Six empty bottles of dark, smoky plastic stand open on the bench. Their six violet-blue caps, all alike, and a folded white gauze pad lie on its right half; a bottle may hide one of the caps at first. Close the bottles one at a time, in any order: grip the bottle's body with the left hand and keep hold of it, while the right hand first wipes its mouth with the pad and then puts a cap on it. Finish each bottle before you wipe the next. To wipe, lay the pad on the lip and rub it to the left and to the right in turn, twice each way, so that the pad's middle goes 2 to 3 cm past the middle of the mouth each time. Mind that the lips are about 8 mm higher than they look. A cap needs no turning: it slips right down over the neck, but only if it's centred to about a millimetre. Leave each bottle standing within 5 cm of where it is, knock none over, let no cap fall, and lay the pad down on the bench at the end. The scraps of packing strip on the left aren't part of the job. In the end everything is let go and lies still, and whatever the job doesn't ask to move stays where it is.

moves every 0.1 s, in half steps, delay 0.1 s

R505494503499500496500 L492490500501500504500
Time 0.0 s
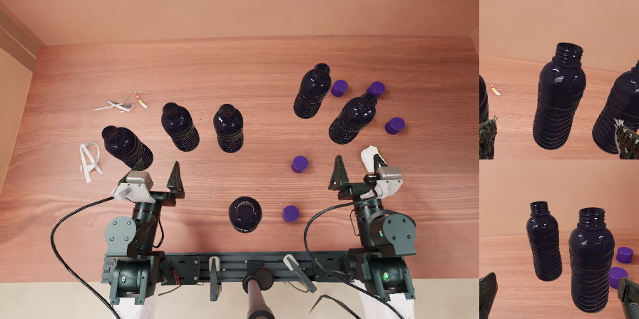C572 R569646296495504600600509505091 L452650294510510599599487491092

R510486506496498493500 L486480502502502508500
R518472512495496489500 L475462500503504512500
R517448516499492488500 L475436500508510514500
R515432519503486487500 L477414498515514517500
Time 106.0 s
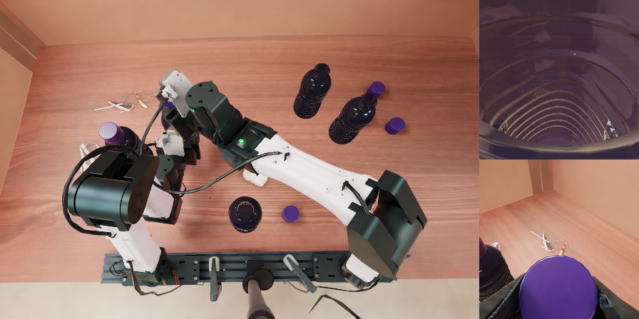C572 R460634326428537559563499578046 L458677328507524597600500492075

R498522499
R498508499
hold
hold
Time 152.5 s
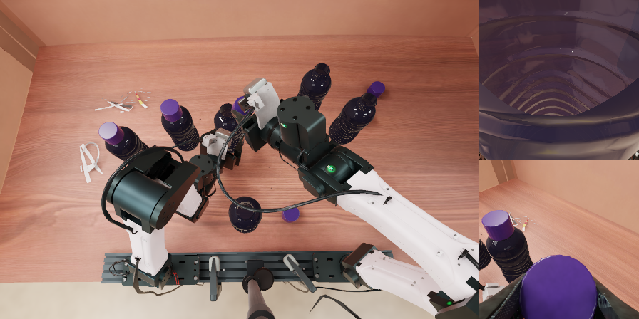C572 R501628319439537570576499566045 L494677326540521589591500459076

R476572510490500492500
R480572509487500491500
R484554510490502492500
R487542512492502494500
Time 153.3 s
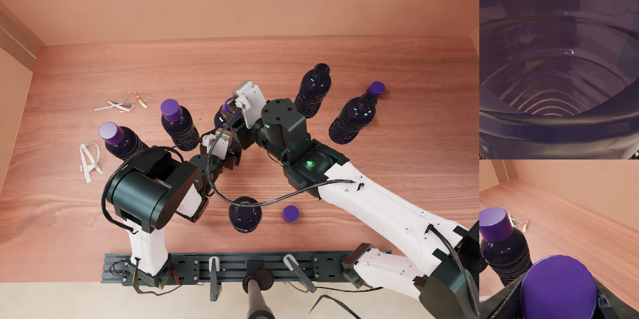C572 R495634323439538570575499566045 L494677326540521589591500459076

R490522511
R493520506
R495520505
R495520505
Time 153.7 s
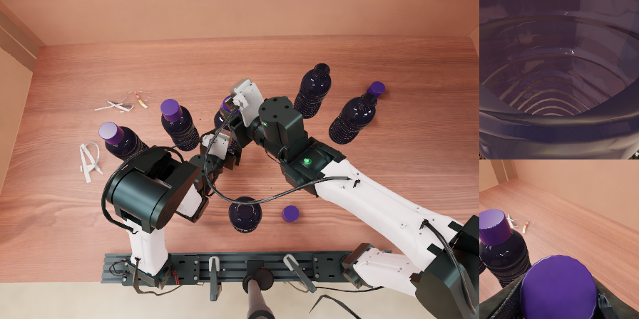C572 R495635323439538570575499566045 L494677326540521589591500459076

R495520505
R497516503
R498508501
hold
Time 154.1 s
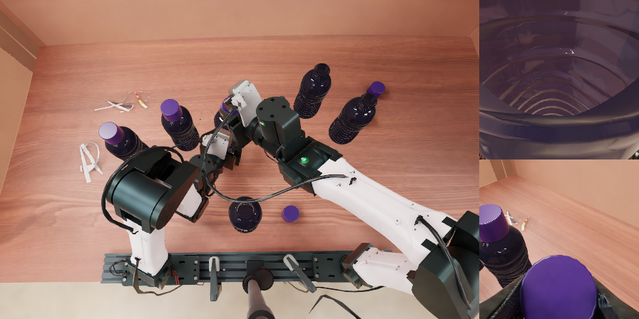C572 R494637324440539570575499566045 L494677326540521589591500459076

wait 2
R493506506
R488508511
R489510513
R492508510
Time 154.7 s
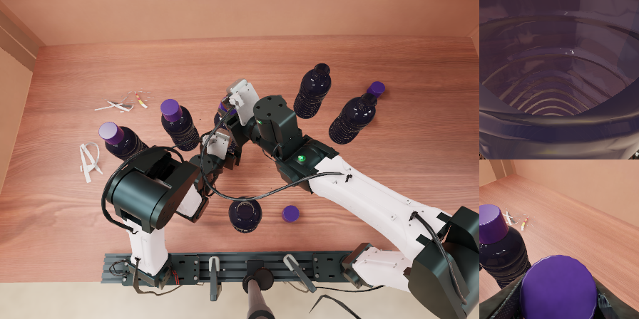C572 R493638325440540569575499566045 L494677326540521589591500459076

R495506505498500499500
R497510505495500495500
R499514504487500491500
R501518502484500486500
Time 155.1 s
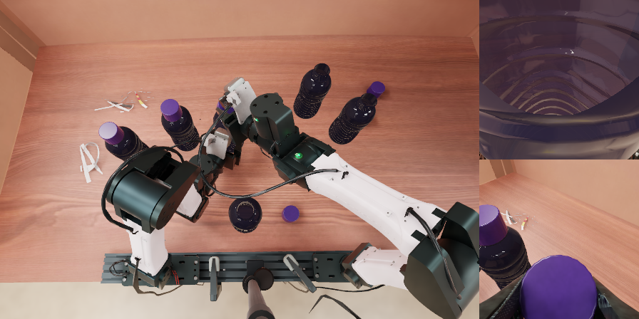C572 R492638326440542569575499566045 L494677326539521590592499460076

R502522501479500483500
R502526501478500481500
R501526502479498483500
R500528500481498484500
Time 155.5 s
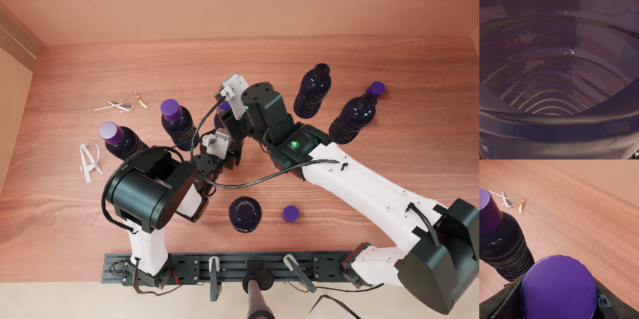C572 R492641326447557563576499565045 L494677326540521589591500459076

R500522500487498489500
R502520499492498494500
R502518499495498497500
R502522499495498495500
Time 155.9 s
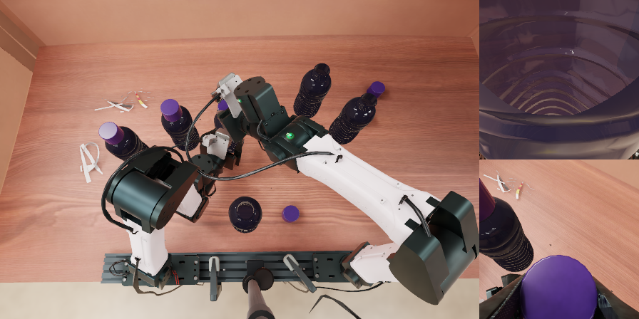C572 R492643326449562560576499565045 L494677326540521589591500459076

R502528499493498496500
R502528499493498496500
R503528497493498496500
R503526497495498495500
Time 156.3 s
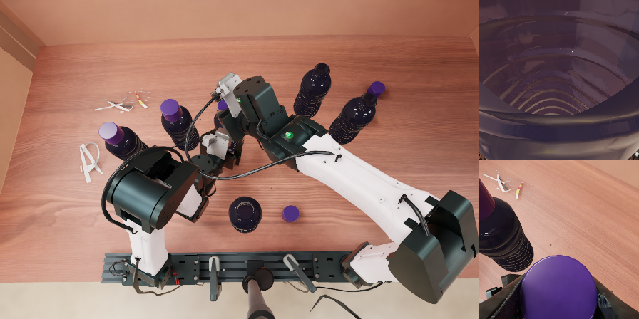C572 R492643326449562560576499565045 L494677326540521589591500460076

R504528499495500495500
R504528499493500496500
R503528497493498496500
R503522497495498495500
R505508497
R505508497
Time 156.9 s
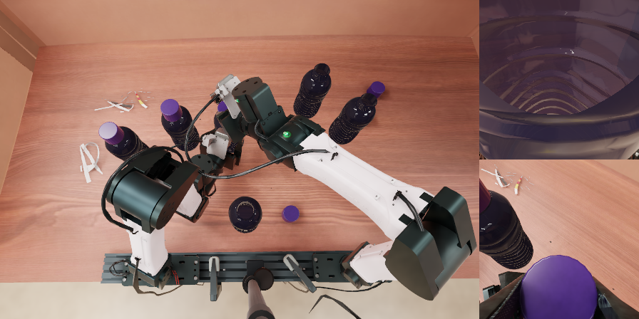C572 R492646326450564558575499566045 L494677326540521589591500460076

R505508497
R505508497
R503508497
R503508497
R503506497
R501506496
R501506496
R501506496
R501506498
R501506498
R501506498
R501506498
R501504498
R501504498
R501504498
R502504499
R501504498
R501504498
R501502498498500501540
R502498499498500501540
R498484507503502503527
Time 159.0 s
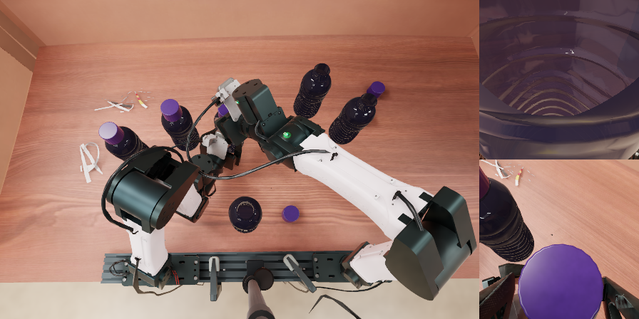C572 R493649324451568555574500567084 L494677326540521589591501459076

R494472510508502506507
R495472512508502506500
R495472512507502504500
R495472512507502504500
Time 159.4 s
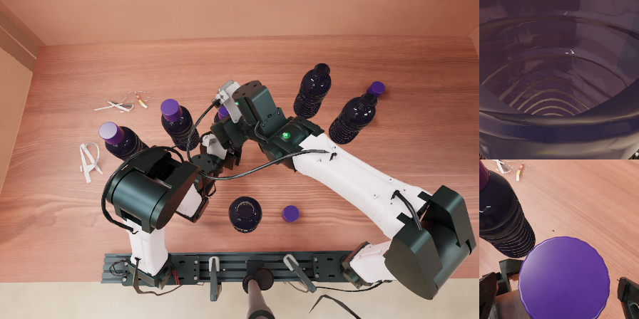C572 R493650324451568555574500567091 L494677326540521589591501459076

R495472512508504506500
R495472512508504506500
R497474511507504504500
R498478509505502503500
R498478509505502505500
R498478509505502505500
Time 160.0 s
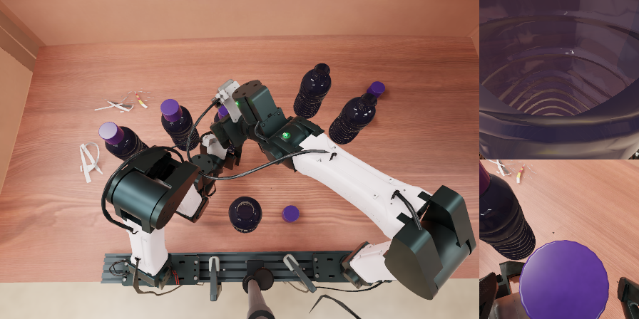C572 R492649324450567555574500567091 L494677326540521589591501459076

R498480507
R499484504
R499488502
R500494500
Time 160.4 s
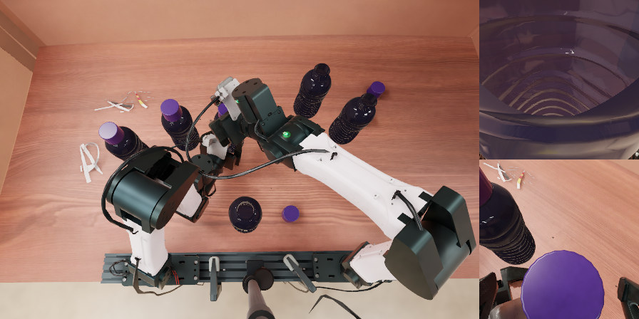C572 R492647325450565556575500567091 L494677326540521589591501459076

R500494500
R500494500
R500496500
R500494500
R500496500
R500496500
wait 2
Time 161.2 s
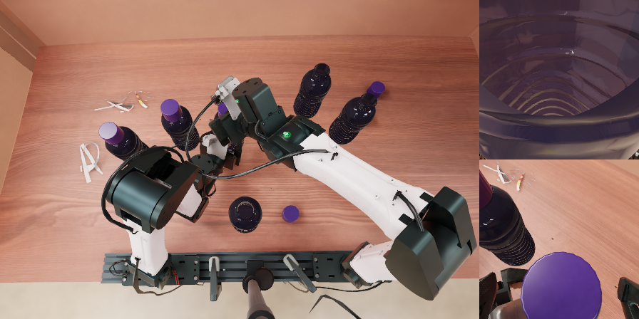C572 R492647325450565557575500566091 L494677326540521589591500459076

hold
R514486482 L500498500499500498516
R528472466 L500496500499500498516
R545462449 L499488498501500498510
R554474438495500495500 L501478496
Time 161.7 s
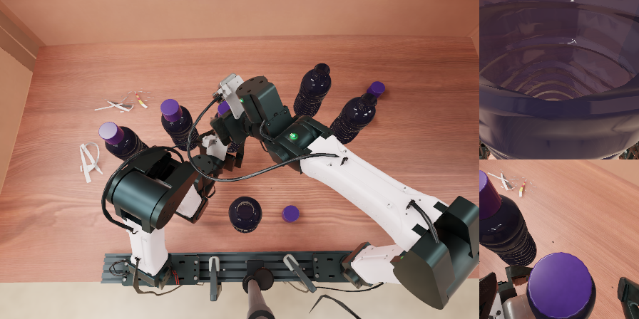C572 R494640323448562559575500566091 L494679325539524589591500459091

R556494436492500492500 L498474492
R538518455492500492500 L499468498508500498500
R529528468492500492500 L500460494508500498500
R526540473489500488500 L498452486508500498500
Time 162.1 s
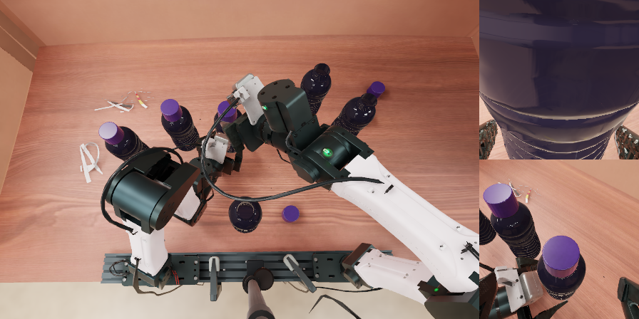C572 R501629315447559561575500566091 L492682322539528588591500460091

R540542465489500488500 L492446475508500498500
R552534460492500492500 L490442470507500496500
R566554468495500495500 L491442467505500497500
R570578484497500497500 L491442467505500497500
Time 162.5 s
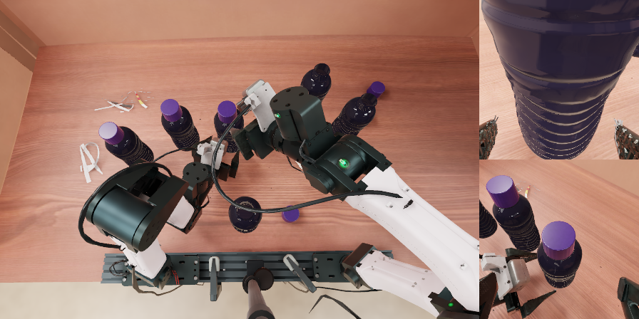C572 R508628311448559562577500564091 L489679315538533586592500460091

R558592491495496495500 L495442474507500496500
R551602489492494494500 L498448484509500496500
R549602489495492495500 L501452489511500495500
R553604488495494495500 L502456491509500496500
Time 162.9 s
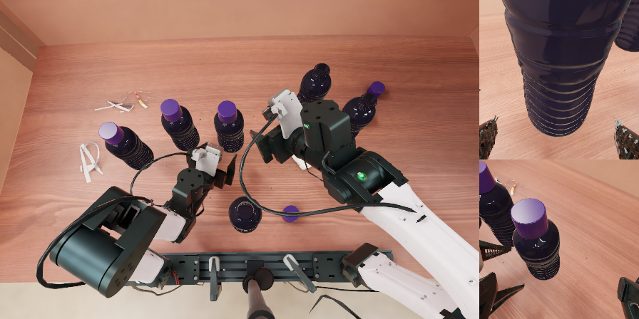C572 R519636313449555566579499562091 L487676311537536586592500460091

R554608486493494496500 L499456488507502496500
R554608484493494498500 L498450484509502496500
R553608482493494498500 L497448482509502496500
R552608478493492498500 L499456490511502495500
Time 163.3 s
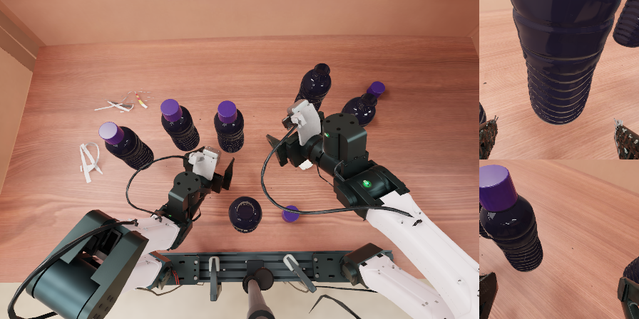C572 R528646314450552569581499559091 L485675307537539585592500460091

R551608474493492498500 L503462497513502495500
R550606470491494498500 L506472500511502495500
R551606466492494500500 L507470502511502495500
R552604462492494500500 L508468506511504495500
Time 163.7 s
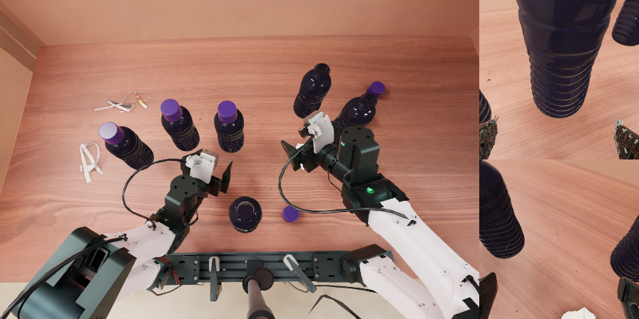C572 R538656314451549572582498557091 L484674305537539585592500460091

R545604459490494501500 L508468506511504495500
R542608456490494501500 L506468509509504496500
R540608454488494501500 L507468511509504496500
R529598453486492502500 L508472508507504496500
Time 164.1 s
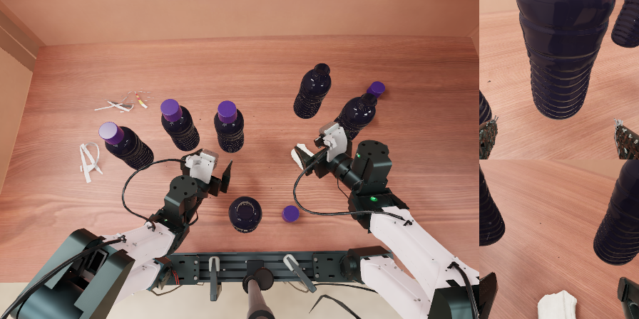C572 R550666313454544577585496553091 L484673305537538585592500460091

R508592461484490502500 L507476511508504498500
R494586469486490502500 L506472515507504496500
R491580467482490501500 L506472515507504496500
R489578468482492501500 L508472516510504497500
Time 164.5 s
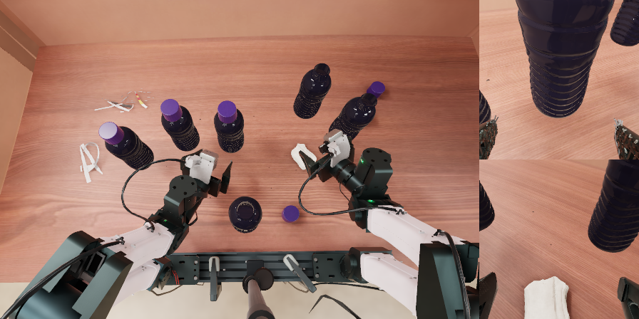C572 R551673313453543577584497554091 L484674305537539584591499460091

R489566472485494500500 L509466518512504497500
R489572472482494501500 L509468518510504497500
R489568468481494499500 L509468518510504497500
R488562468481494499500 L509468518510504497500
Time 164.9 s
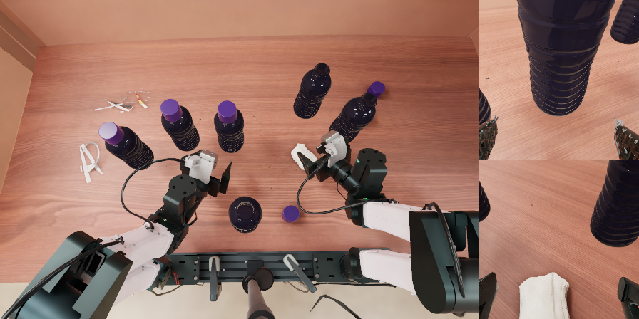C572 R551677314452543577584497554091 L484674305538540584591499459091

R486556471484494500500 L509468518510504497500
R485556473485496500500 L505478513506502498500
R487556472485496500500 L504490507
R490552470484496500500 L501496504
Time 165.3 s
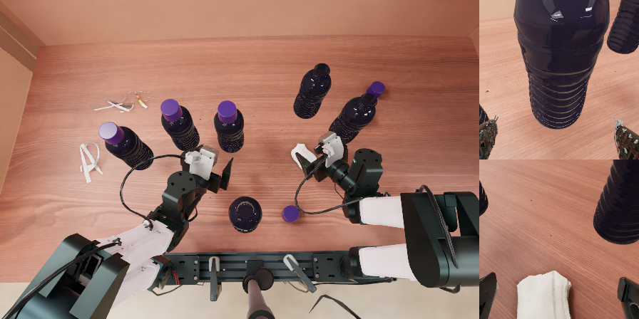C572 R550680315452543576584497555091 L485670307540536585591500458091

R491546467484496500500 L499498504500502500500
R491538467484496500500 L499500504
R491538467485496500500
R491536467485496500500
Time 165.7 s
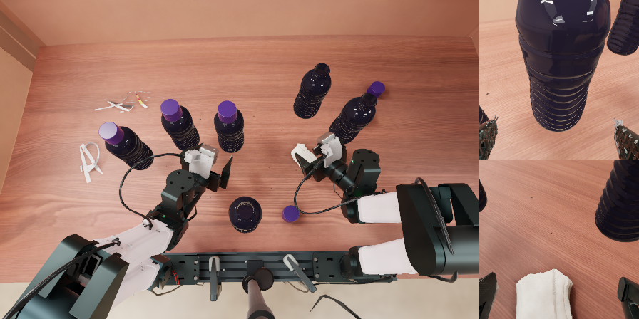C572 R550681315452544576584497555091 L485670308540536584590500457091

R491536467485496500500
R494532470487498499500
R497524480490498501500
R497514488494500500500
